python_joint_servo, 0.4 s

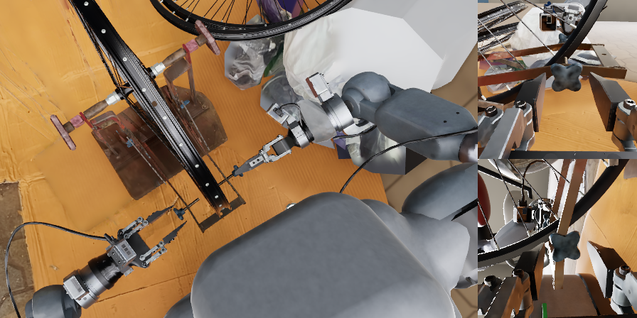R joints -66 48 -6 76 63 -40 -65, 247 -62 208, -1 99 -13, 15 -13 -98, 41. L joints 76 -47 -1 -74 -37 -44 66, 229 97 210, 14 -99 -4, -99 -14 1, 40. Camera 98 27 1428, 14 -8 -99, -50 -87 0
right.servo_j([-1.146, 0.844, -0.108, 1.318, 1.097, -0.702, -1.131])
right.gripper.move(0.041)
left.servo_j([1.320, -0.816, -0.013, -1.295, -0.650, -0.760, 1.160])
left.gripper.move(0.040)

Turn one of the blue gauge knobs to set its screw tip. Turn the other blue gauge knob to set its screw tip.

right.servo_j([-1.112, 0.819, -0.172, 1.311, 0.831, 0.050, -1.224])
right.gripper.move(0.046)
left.servo_j([1.300, -0.789, 0.045, -1.296, -0.986, -0.043, 1.260])
left.gripper.move(0.044)
